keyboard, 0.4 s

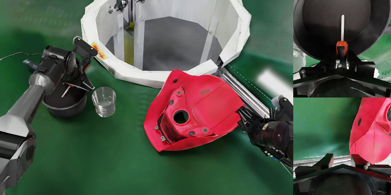R 300 718 388, -5 88 47, -66 -39 65, 35. L -191 767 599, 0 89 45, -80 -27 54, 20. Camera 863, 3 82 57, 100 -4 0

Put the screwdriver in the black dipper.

L> a1 f4 s1 z15
